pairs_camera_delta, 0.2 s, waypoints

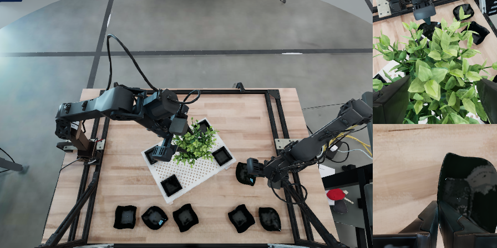R 298 216 834, -35 50 79, -93 -26 -25, 2. L 1 57 617, 66 48 58, -30 88 -38, 58. Camera 930, -1 -43 -91

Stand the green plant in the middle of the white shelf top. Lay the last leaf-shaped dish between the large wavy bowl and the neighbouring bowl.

R: position x=-4 y=+8 z=-8 rotation rx=-0.8 ry=-3.4 rz=-5.9 grip=-2 | L: position x=+0 y=+0 z=+0 rotation rx=+0.0 ry=+0.0 rz=+0.1 grip=-40
